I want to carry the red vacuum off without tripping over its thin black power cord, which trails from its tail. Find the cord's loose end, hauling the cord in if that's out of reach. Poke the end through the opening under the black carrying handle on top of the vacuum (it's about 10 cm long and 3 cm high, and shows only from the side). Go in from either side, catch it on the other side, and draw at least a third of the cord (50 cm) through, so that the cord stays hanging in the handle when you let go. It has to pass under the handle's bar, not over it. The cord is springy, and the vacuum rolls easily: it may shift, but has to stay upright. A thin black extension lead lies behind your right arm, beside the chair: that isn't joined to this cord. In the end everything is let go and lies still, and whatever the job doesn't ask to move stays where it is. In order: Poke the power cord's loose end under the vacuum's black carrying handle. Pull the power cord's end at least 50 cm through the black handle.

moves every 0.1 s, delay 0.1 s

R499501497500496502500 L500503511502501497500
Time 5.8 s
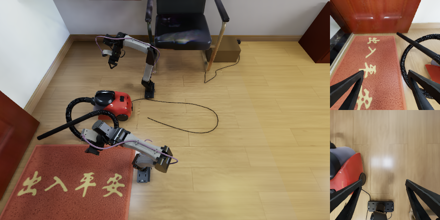C555 R395715513455589496498503600089 L395712342415553500501501600090

R499501494500492503500 L500506521503502495500
R498503487499484506493 L502511542505503490500
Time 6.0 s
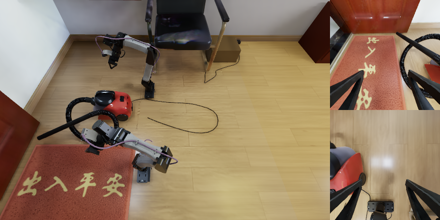C555 R395716513455589496497503600089 L395713346416555503504500600090

R497501481498477510493 L505513554506502487500
R496499477497472513492 L512514563505501487500
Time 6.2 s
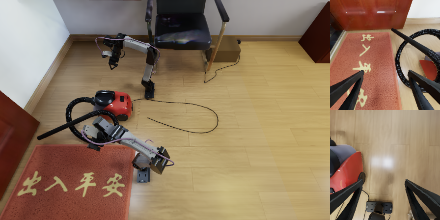C555 R395718511454588491488504599083 L395715356421561510510497599090

R494497475497469515495 L519516563504498487500
R493497474497467516493 L528517560502496489500
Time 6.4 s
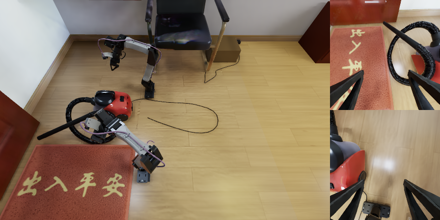C555 R395718509451586484475504597079 L398720370428568514516496599090

R493498472497466516495 L532514556500495491500
R493497472497466517493 L537513552498494494500
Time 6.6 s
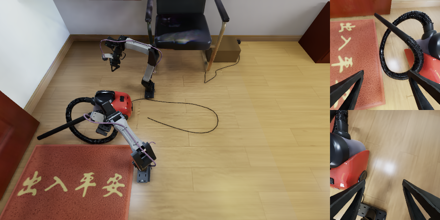C555 R393720505449582473457503590073 L406723385434573517519494598090

R494496471497465517495 L541514548497494496500
R495496471497465518493 L547514542497495500500
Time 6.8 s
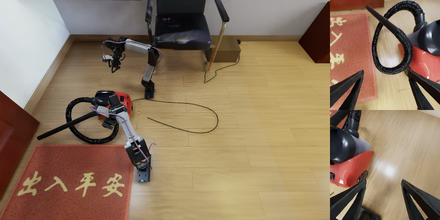C555 R392720501449578464444501583069 L414726396437576517521495598090

R495496471496465517495 L551514536496496503500
R496498471496466516492 L553515532497496505500
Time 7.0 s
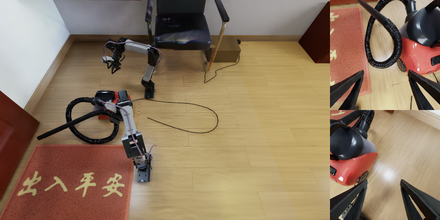C555 R392720499449575458434498575065 L422729402438576518524496597090

R496499472495466516495 L553516530497497507500
R497501472495466515493 L553518527498498509500
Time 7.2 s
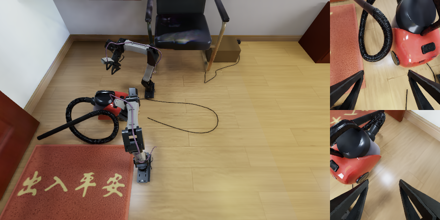C555 R390721495452570447421493561060 L436734411438576519527498596090

R498501471495465515495 L553520525498499510500
R499501470495465515493 L554522522499500510493
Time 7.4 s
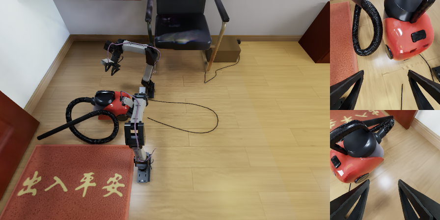C555 R389722493456568441415490552056 L444737416437575520530499595090

R501499470495466514495 L555523520500500511493
R503497470494467513494 L556526514501501511492
